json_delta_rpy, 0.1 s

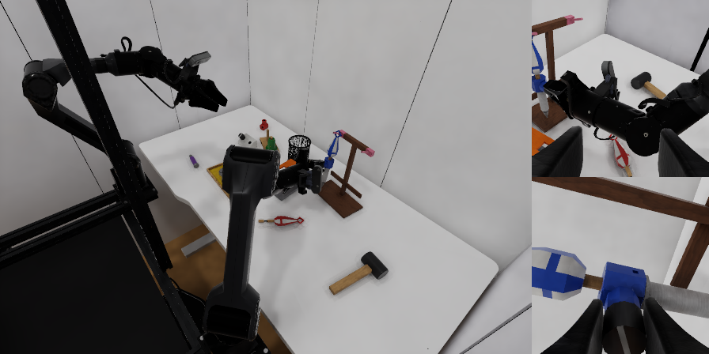R 472 -74 131, 99 -3 -17, -17 -26 -95, 22. L 236 105 347, 43 -83 -35, -85 -50 14, 40. Camera -83 -512 696, 46 59 -67, 79 -61 0

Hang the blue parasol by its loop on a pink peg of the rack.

{"right": {"position": {"x": 0.5, "y": 0.2, "z": -2.7}, "grip": 0.00}}
